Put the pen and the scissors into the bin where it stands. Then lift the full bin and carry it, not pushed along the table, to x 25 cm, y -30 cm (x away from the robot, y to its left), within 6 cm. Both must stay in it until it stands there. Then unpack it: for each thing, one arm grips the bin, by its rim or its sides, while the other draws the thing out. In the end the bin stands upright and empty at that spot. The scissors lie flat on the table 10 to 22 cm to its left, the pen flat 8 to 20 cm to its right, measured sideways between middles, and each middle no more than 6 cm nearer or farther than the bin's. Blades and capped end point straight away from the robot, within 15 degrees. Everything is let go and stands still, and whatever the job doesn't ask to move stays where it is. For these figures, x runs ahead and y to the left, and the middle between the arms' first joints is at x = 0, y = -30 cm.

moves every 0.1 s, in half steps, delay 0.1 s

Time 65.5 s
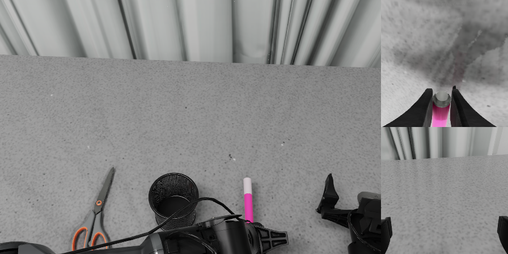C555 R574648320515518597599495485100 L521663299529591529405530501015

L486520507508502506490
L486510507508500504490
L486500507508498504490
L486490509508498504490
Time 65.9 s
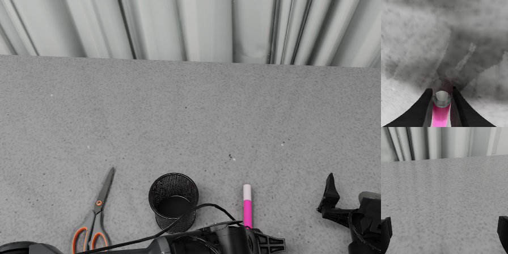C555 R574648320516518597599495485100 L521668299529592528404529502015

L484486509508498504490
L484484509508498504490
L484482509508498504490
L484482509508498504490
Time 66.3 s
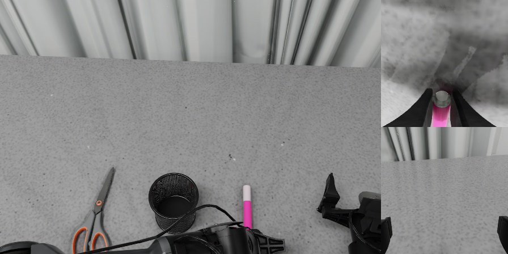C555 R574648320515518597599495485100 L521669299528592528404529502015

L484482509508498504490
L486484507508498504490
L488486505
L492490502
